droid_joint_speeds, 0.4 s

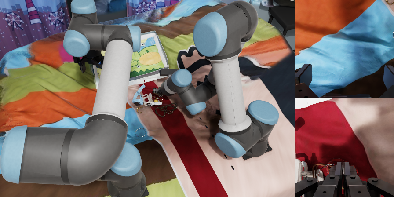R joints -161 -65 146 -203 -95 30, 395 -26 21, 52 9 -85, -17 -96 -20, 2. L joints -203 -117 115 -89 -89 17, 334 284 325, 1 1 -100, -64 -77 -2, 85. Camera -489 377 1104, 61 -23 -76, -35 -94 0

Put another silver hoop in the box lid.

[-0.01, -0.25, -0.08, 0.33, 0.00, -0.01, 1.00, 0.00, 0.00, 0.00, 0.00, 0.00, 0.00, 0.00]
